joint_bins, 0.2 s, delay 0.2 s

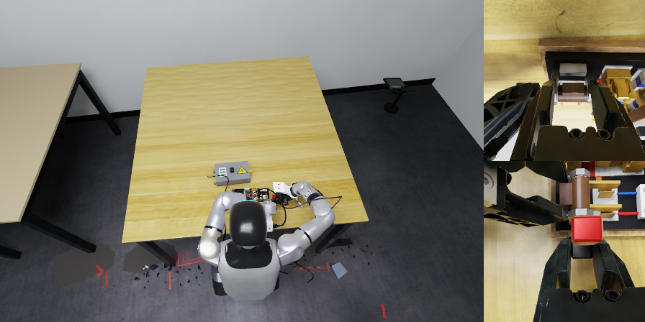R joints -85 -70 100 19 57 -12 56, 284 -136 48, 1 65 -76, 100 -1 0, 18. L joints -115 4 -105 5 13 20 -66, 266 -89 47, 49 -1 -87, 4 100 0, 33. Camera -199 20 1181, 53 -1 -85, -3 -100 -1

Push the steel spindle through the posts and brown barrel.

128 128 128 128 128 128 128 8 120 139 134 108 125 134 122 103
